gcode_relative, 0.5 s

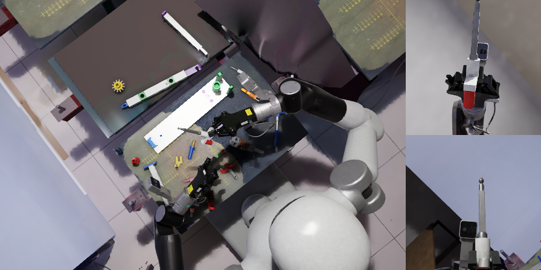R 384 -14 305, 30 95 -4, 72 -25 -65, 14. L 299 40 221, 17 -90 40, -63 21 74, 29. Camera 329 67 1302, 6 -5 -100, -63 -77 0

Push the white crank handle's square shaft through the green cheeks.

T1 G91 G1 X0.2 Y-0.3 Z-0.1 A0.0 B0.0 C0.0 S0.0
T2 G91 G1 X-12.6 Y-54.8 Z-0.7 A0.8 B11.1 C0.9 S28.2
